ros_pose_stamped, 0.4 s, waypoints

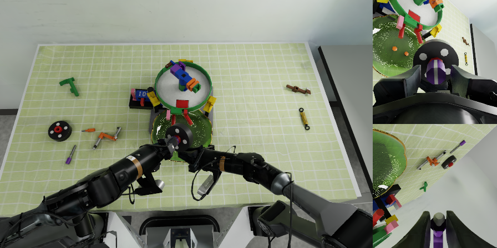R 200 -18 178, 34 84 -42, -62 54 57, 14. L 197 28 283, 60 -54 -59, 0 -73 68, 43. Camera -3 1 868, 41 -4 -91, -4 -100 3
right_pose: {position: {x: 0.2000, y: -0.0179, z: 0.1782}, orientation: {x: -0.210, y: 0.816, z: 0.433, w: 0.318}}
right_gripper: {position: 0.0144}
left_pose: {position: {x: 0.1971, y: 0.0282, z: 0.2827}, orientation: {x: 0.884, y: 0.114, z: 0.293, w: 0.346}}
left_gripper: {position: 0.0430}

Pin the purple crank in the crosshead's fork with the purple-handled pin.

right_gripper: {position: 0.0000}
left_pose: {position: {x: 0.2434, y: 0.1221, z: 0.3313}, orientation: {x: 0.820, y: 0.345, z: 0.299, w: 0.346}}
left_gripper: {position: 0.0436}
